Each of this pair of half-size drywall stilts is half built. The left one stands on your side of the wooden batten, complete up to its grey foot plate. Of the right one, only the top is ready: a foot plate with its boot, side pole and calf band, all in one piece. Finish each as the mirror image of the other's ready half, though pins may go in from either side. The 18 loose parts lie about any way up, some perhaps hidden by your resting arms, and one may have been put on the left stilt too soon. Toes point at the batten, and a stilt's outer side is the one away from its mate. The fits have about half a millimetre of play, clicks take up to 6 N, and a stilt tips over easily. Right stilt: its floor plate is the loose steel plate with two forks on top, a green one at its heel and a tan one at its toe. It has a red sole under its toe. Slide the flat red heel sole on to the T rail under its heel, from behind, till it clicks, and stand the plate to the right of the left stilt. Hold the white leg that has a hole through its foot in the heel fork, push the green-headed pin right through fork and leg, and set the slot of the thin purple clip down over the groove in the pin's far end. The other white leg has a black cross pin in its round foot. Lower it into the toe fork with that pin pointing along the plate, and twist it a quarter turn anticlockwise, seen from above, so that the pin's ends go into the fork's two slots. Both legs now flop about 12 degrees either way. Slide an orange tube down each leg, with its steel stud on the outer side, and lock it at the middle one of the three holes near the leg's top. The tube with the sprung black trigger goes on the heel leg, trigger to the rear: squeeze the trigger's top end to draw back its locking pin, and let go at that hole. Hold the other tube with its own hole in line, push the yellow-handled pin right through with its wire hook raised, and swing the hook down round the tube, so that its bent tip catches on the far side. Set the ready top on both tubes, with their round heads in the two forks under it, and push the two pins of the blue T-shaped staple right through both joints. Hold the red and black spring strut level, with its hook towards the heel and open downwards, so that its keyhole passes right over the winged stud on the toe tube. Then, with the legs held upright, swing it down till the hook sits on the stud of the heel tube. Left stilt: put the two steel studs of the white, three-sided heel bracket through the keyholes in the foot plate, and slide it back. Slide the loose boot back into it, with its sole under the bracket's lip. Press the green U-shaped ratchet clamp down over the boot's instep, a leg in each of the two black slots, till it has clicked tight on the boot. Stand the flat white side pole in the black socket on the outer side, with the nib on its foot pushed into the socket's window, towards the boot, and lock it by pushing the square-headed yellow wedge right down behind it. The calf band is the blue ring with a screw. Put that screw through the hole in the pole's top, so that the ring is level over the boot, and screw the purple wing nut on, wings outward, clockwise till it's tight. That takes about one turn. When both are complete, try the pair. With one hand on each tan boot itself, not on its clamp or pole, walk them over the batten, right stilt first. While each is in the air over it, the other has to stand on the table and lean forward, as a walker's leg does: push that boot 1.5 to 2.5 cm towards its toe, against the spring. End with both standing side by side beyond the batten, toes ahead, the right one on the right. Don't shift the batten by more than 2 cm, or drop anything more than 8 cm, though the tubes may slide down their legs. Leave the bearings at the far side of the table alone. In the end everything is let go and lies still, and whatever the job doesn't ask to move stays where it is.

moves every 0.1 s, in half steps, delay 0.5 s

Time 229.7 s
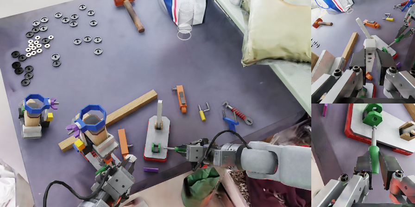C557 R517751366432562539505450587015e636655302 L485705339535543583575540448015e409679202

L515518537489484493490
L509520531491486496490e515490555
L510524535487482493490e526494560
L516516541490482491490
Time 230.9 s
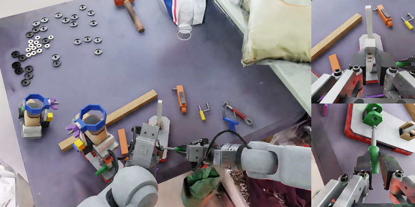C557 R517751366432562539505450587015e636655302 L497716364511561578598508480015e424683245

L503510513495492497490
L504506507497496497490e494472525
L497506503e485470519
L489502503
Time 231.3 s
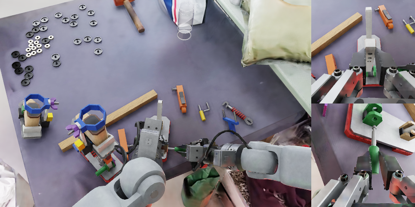C557 R517751366432562539505450587015e636655302 L499717367509563577599505485015e426680252

L494506500
L498504500
L498504500
L498504500
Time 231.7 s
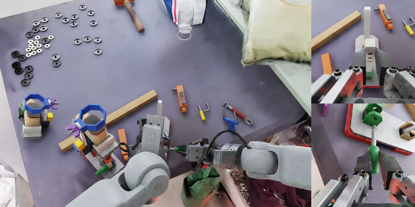C557 R517751366432562539505450587015e636655302 L500717369508565576599502488015e426677256

L496506499
L496506499
L498504500
L498504500
L498504500
L498504500
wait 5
L503504497
L504506491500500498490
L507508489e485476511
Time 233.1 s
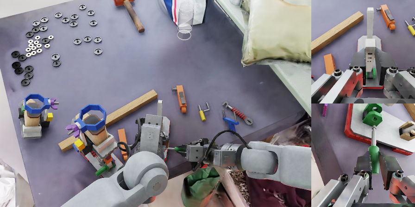C557 R517751366432562539505450587015e636655302 L499718369507565576599503488015e425675257

L506504493e486472513
L501494502
L500494500
L502496500
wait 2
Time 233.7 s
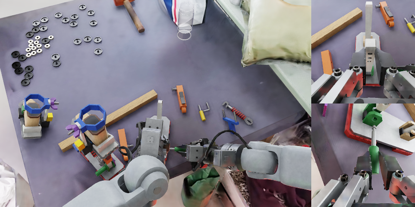C557 R517751366432562539505450587015e636655302 L500720368508565576599502489015e424674257

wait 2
L502504500
L502510500
L500510500
L500514498e491476512
L500516500e490472516
L496510501
L496512499
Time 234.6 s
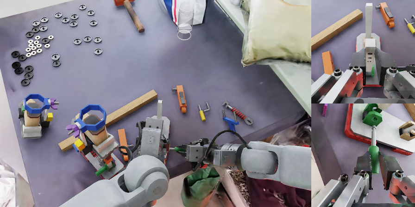C557 R517751366432562539505450587015e636655302 L500720368507565576599502488015e423672258

L498514501
L498514501
L496514499e496488507
L498514500e496486507
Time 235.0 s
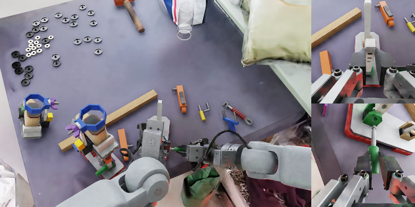C557 R517751366432562539505450587015e636655302 L501722368508564576599502488015e422669260

L498510501
L498512501
L498514501
L500500500
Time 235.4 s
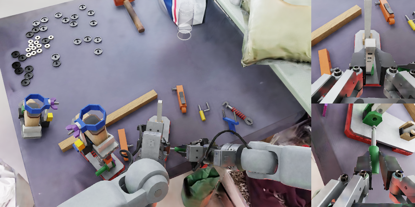C557 R517751366432562539505450587015e636655302 L500724368508565576599502488015e422669260

L500500500
hold
hold
L500504500
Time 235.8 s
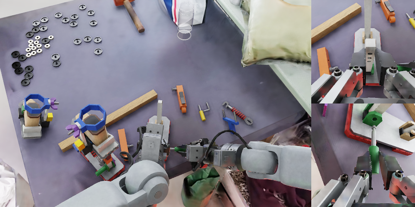C557 R517751366432562539505450587015e636655302 L500726368508564576599502488015e422668260

L500508500
L498510500
L498512500
L500500500
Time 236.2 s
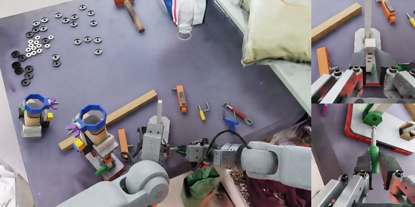C557 R517751366432562539505450587015e636655302 L500726368508565576599502488015e422668260

L500500500
hold
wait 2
R494498500 L498500500500500498490
R487498501501500502490 L499500498
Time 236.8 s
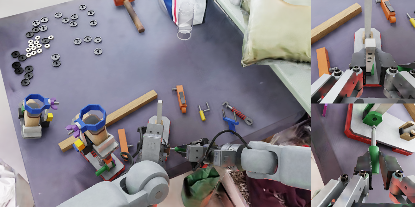C557 R517751366432562539505450587015e636655302 L500727368508564576599502488015e422668260

R485498500501500504490 L497498497501500496490
R490498499
hold
hold
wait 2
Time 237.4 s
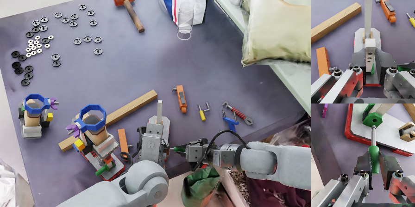C557 R516751366431561539505450587015e635655302 L500727368508564576599501488015e422668260

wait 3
R494498500
R487498501500500502490
R487496501
R487496503
R485494502
R485496502
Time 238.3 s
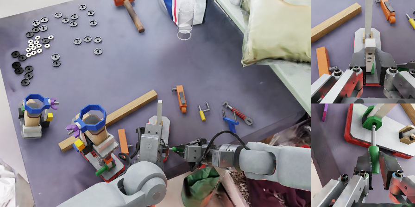C557 R515751366431561539505450587015e635656302 L500726368509564576599500488015e421668260

R484496500
R482496499
R482496499
R479496501 L506500500
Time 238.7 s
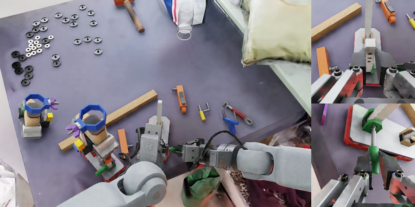C557 R513751366431560539506450587014e634657302 L500726368509564576599500488015e421668259

R477496500 L506500500
R500500500500500500490 L509500498
R500500500 L511500497
L511500497
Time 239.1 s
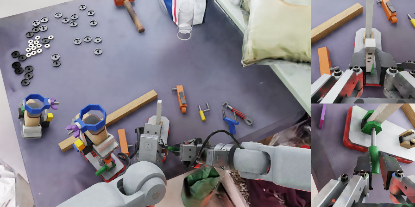C557 R511751367431561540506450587014e633658303 L499726368508564576599501489015e421668259

L511500497
L511500497
R492496498 L509500496
R486494497501500504490 L509500496
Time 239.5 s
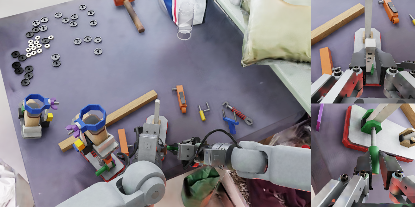C557 R510751368431561540506450587014e632659303 L498726368507564577599501489015e421668259

R484494496 L509500498
R480494497 L511500497
R476494498 L511500497
R474492496 L511500497
R500500500500500500490 L513500497
R500500500 L513500497
L514500495
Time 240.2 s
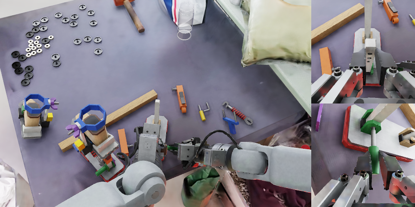C557 R510752368431560541507450586014e632659303 L498726368507564577599501489015e421668259

L514500495
L513500497
R497494495499504496490 L513500497
R498492493499508489490 L514500495
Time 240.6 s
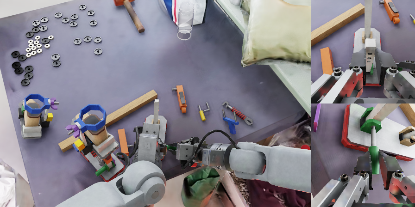C557 R510752368432561541508450586014e631660304 L498726369507564577599502490015e421668259

R498488493499508487490 L514500495
R496486491499508487490 L513500497
R496488493500504494490 L511500497
R493490496 L509500496
R492494498 L509500498
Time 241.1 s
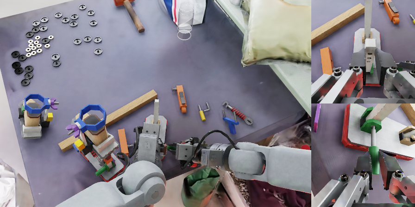C557 R510752368434562542508450586014e631660304 L498726369507564577599501490015e421668259

R492494498 L509500498
R492492498 L509500498
R492492498 L509500498
R492494498 L509500498
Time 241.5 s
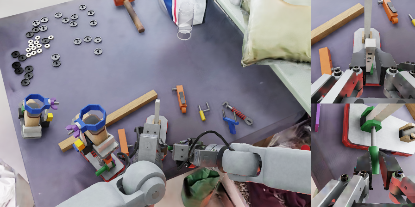C557 R511751367441567545509450586014e631660304 L499726368508564577599501489015e421668259

R492494498 L509500498
R488494499 L507500498
R482496499 L507500498
R479496501 L507500498
R477496500 L509500496
R474494497 L509500496
R472492495 L511500497
R470492495 L512502495
R466492496 L514502495
R467490494 L514502495
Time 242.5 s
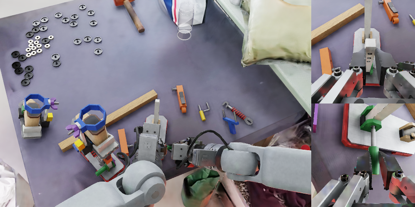C557 R510752368442568545509450586014e630661305 L498726369507564577599501490015e421668259

R463488491499496506490 L514502493
R466486489499496506490 L516502494
R469484490500496506490 L516502494
R472484489500496506490 L518502492
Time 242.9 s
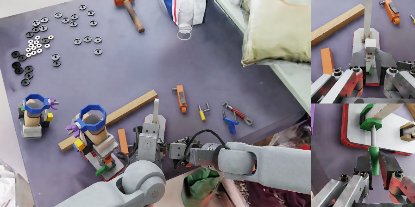C557 R509752369443568546509450586014e628662305 L498726369507564577599502490015e421668259

R472484489500496506490 L518502492
R472484489500496506490 L517502492
R472484489500496506490 L517502492
R472484489500496506490 L518502492
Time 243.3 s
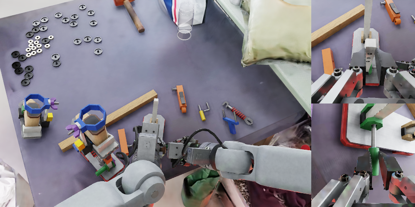C557 R508753370443569546509450586014e627663306 L497726369506564577600502490015e421668259

R472484489500496506490 L518502492
R472480487499492510490 L514502495
R473476485500488515490 L509502496
R473474483502488517490 L505502497497504497490
R479474486502488517490 L496502499
R489482493501492511490 L487500503
R491486496 L484500504
R488488497 L482500506500500500490
R488488497 L478500505
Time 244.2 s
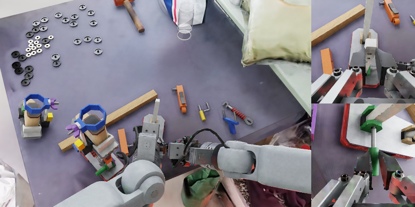C557 R506751368438566543508451587014e628662305 L498726369508564577599501489015e421668259

R490488498 L476500506
R490488498 L475500508
R490488498 L478500507
R490490498 L480500505e492488500
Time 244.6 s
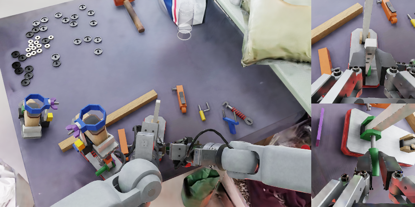C557 R505750367434563541507451587014e629661305 L498726369510565576599499487015e420667259

R490490498 L480500505e492488500
R492490500 L482500506
R492490500 L482502506
R492490498 L482502506
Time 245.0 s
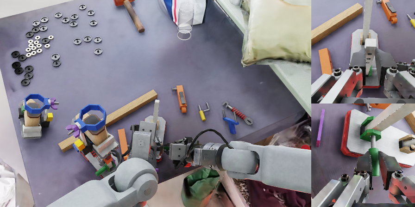C557 R505750367434562541507451587014e629661305 L497726369512565575599498486015e419666258

R492490498 L483502504
R492490500 L483502504
R492490500 L483502504
R492490498 L483502504
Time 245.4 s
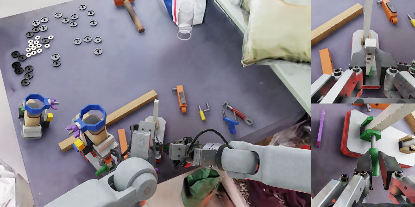C557 R505750367433562541507451587014e629661305 L497726369512565575599498486015e418665259

R492490500 L483502504
R492490500 L486502505
R494492500 L489502503
R494492500 L491500502
R494490500 L491500502
R494492500 L491502502
R494492500 L491502502
R494492500 L491502502
R494492500 L493502502
R494492500 L493502502
R496492501 L493502502
R496492501 L494500500
R498494501 L496500501
R499496504
R499496504
R495496505
R488496505
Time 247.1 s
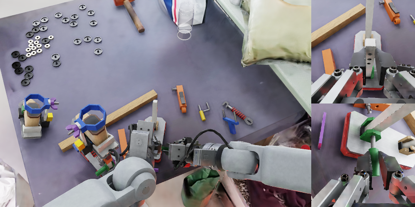C557 R504750366433562541507451587014e629661305 L495726370511564576599499487015e418665259

R486496505
R486496505
R484496506 L504500499
R482496506 L505500497
R482496506 L507500498
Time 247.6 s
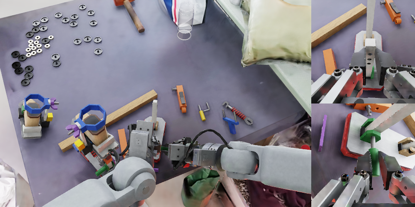C557 R503749366433562540507451587014e629662305 L495726370510564576599499488014e418665259

R483496504 L509498498
R483496504 L513498497
R481496503 L516498496
R478496505 L518498494
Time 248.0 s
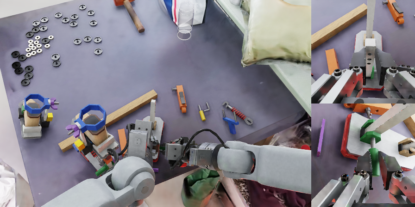C557 R501749367433562541507451587014e627663306 L493726370509565576599500488014e418665258

R481496503 L522498495499506496490
R479494503 L524496494499506496490
R477494502 L527496492499506496490
R481494501 L529496493499504496490
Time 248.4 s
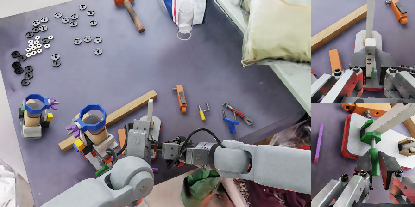C557 R499750367433562541507451587014e626664306 L491726371507564576599501489015e417665258

R485492500 L533496492499506496490
R489492501 L533496492500506494490
R489492501 L533496492500506494490
R490492499 L533498492499506496490
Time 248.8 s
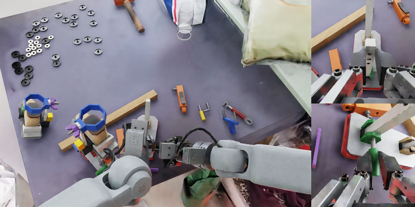C557 R497750368433562541507451587014e624665307 L490727371507565576599502490015e417664258

R490492499 L533498492499506496490
R489492501 L533496492499506496490
R489492501 L533496492499506496490
R490492499 L533498492500506494490
R490494499 L533498492500506494490
R489494501 L533498492499506496490
R489492501 L533498492499506496490
R490492499 L533498492499506496490
R490492499 L533496492499506496490
R490492499 L533496492499506496490
R490492499 L533498492499506496490
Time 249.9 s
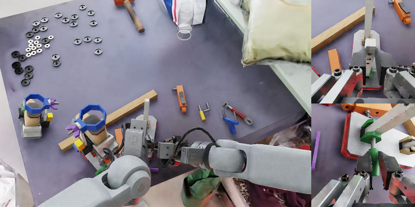C557 R496750368433562541507451587014e624666307 L489726371507565576599502490015e417664258

R496494499489502503490 L539498491500506494490
R502494499476502506490 L543498492502506492490
R506494501473502508490 L547498493502506492490
R507494504473502508490 L547498493500506492490
R510494502473502510490 L545498493500506492490
R512494503473502510490 L545500493500506492490
R509496504471502507490 L543500492500506492490
R511496505471502507490 L536500495502506492490
R513496505472502505490 L528500497501504496490
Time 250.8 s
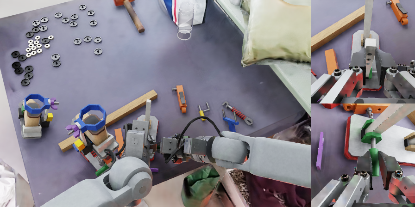C557 R498750367432566532510466593014e624665308 L491727371508564576599500489015e417665258

R515496506472502503490 L524502496
R515496506472502503490 L523502498500502498490
R515498506472502503490 L521502497
R509498506483502502490 L516502496
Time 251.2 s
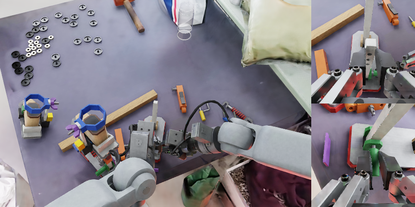C557 R500750367429568519513486598014e624663308 L497727370513563576599496487015e419666258

R509498506485502502490 L515502498
R511498505477502502490 L519504497499502496490
R511498507481502501490 L519502497
R511496507483502502490 L517502498
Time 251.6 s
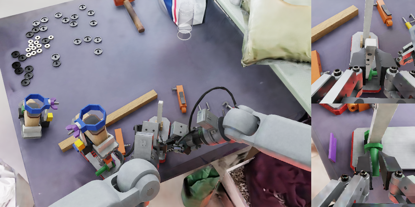C557 R504750366427568506514507599014e623663310 L501727370514563577599495485015e420667259

R513496505477502502490 L521502497
R511498507481502501490e484510504 L517502496
R503498505492502500490e492510500 L511502497e505512495
R501496504 L509502496e503510495
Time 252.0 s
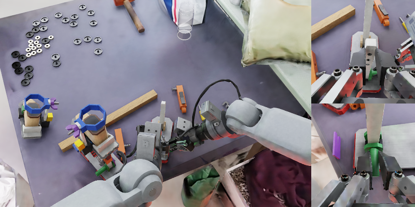C557 R506750366426568497514520597014e621663312 L502727370515562577599495485015e421667260

R501496504 L510502494
R501496504 L509502496
R501496504 L509502496
R501496504 L509502496
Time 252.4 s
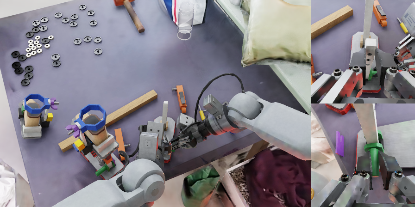C557 R507750366426566490514530594014e618664313 L504727370516562577599494485015e422668260

R501496504 L509502496
R499498504 L509502496
L507502496
L507502496
R500496502 L507500496
R500496502 L507500496
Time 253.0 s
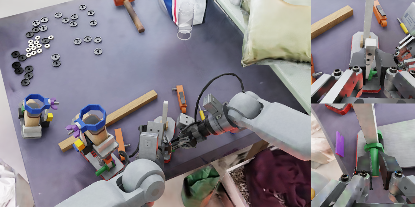C557 R507750366426566489514531594014e618665313 L504727370515562577599494485015e422669260

R500496502 L504500501
R500496502 L501500504
R500496502500500502516 L501500504500502498520
R498498501500500502516 L500500502500500500520
R498500500500500500513 L496502501500498502516
R507514496 L491500502501498502505
R510516492 L489500503
R512516493 L489500503
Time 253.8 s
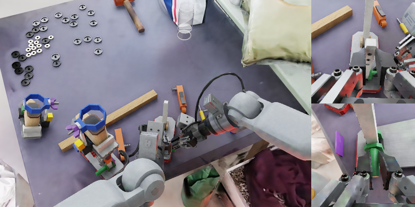C557 R508750367426566490515531594014e618664313 L505727371517562576599493484016e422669260

R512518495 L489500503
R512518495 L489500503
R514518495 L487498503
R526506496 L486488490
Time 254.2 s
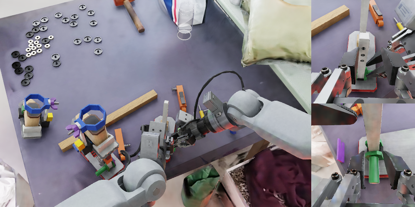C557 R506747368424564490514531594028e618664313 L506727370517562576598493484034e423669260

R538494497 L487476476
R545488501 L493470469
R544488499 L494468467
R530498495 L497478481
R518508494 L499488496
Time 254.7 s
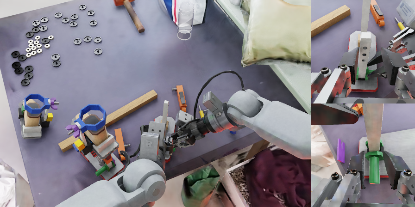C557 R506747368424564490514531594028e618664313 L505727370517562576599493484034e422669260

R508516492 L497496503
R510518492 L495496503
R512518495 L495496503
R512516495 L495496503
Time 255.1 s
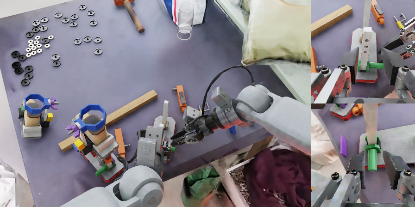C557 R512742369424565490514531594028e622661312 L504723364516562577599493484034e419668257

R512516493 L497496503
R512518493 L497496503
R512518493
R512518493
R512518493
R512518495
R512518495
R510516494
R508514492
R508514492
R507510496
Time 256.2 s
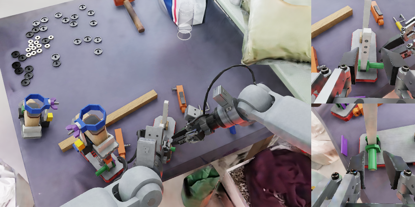C557 R512741369424565490514531594028e623660312 L504722364516562577599493484034e418668256

R505510495
R505510495
R505510495
R505510495
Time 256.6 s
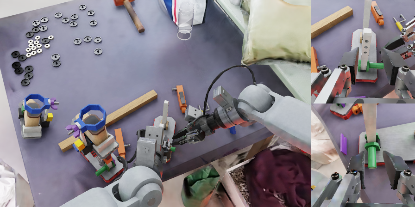C557 R513742369425565490514531594028e623660312 L503722364516562577599494484034e418668256

R505510495
R505510495
R505506497
R504504499
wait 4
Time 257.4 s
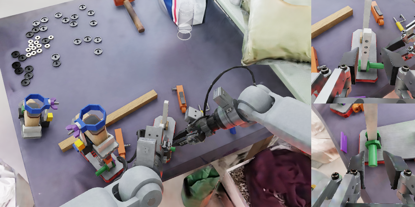C557 R513743368425566490514531594028e623660311 L503722364516562577599494484034e418668256

R505486495510498511500
R507470489519498521500
R512466485523500524500
R507464479525498525500
R501476471525498525500
R494488466522498526500
R485516453517498521500
R481534454513500514500
